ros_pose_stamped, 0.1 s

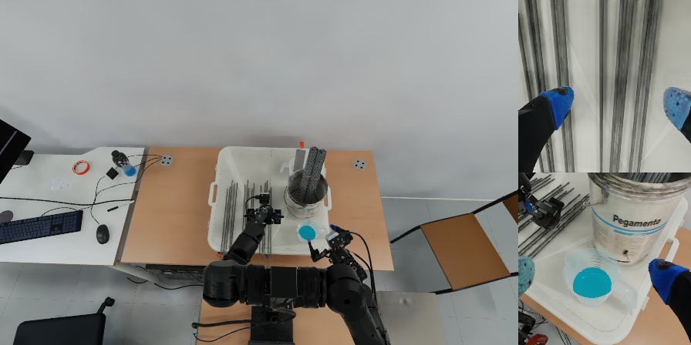R 222 -160 193, 80 45 -40, 52 -85 7, 93. L 332 56 36, 31 2 -95, 1 -100 -2, 74. Camera -81 45 1240, 47 3 -88, 4 -100 -1
right_pose: {position: {x: 0.2221, y: -0.1596, z: 0.1927}, orientation: {x: -0.801, y: -0.246, z: -0.534, w: 0.119}}
right_gripper: {position: 0.0930}
left_pose: {position: {x: 0.3317, y: 0.0560, z: 0.0356}, orientation: {x: -0.988, y: -0.005, z: -0.155, w: 0.011}}
left_gripper: {position: 0.0744}

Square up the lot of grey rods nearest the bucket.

left_pose: {position: {x: 0.3318, y: 0.0533, z: 0.0351}, orientation: {x: -0.988, y: -0.006, z: -0.155, w: 0.009}}
left_gripper: {position: 0.0734}
